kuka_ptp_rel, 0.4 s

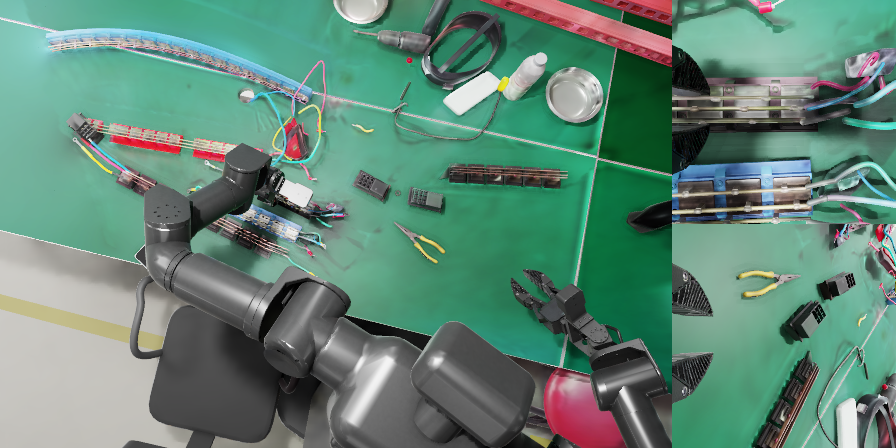R joints -12 -70 46 -120 -35 21 21, 343 -151 188, 27 65 -71, 93 -38 1, 30. L joints 25 73 -17 -93 -9 9 -42, 211 489 44, 0 -9 -100, -99 -11 0, 24. Camera 77 220 1512, 10 6 -99, 54 -84 1

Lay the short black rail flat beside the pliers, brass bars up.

R: GRIP(30.0)
L: PTP_REL {A1 3.58, A2 1.35, A3 1.25, A4 -5.46, A5 1.44, A6 4.67, A7 1.87}
L: GRIP(0.0)
